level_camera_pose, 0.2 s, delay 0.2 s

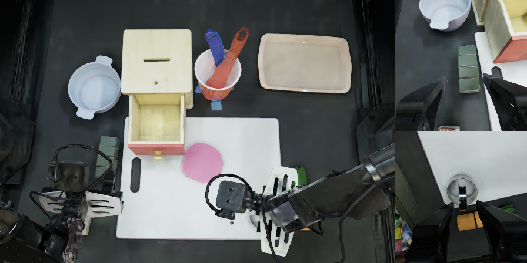R 138 738 38, -8 100 2, 21 0 98, 29. L -216 758 129, 5 62 78, 100 1 -7, 53. Camera 826, 0 96 27, 100 0 0
R534685260492600502521500598029 L446689282505562578600501493053

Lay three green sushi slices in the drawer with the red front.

R523677267488599498540506591024 L446689282505562578600501493054
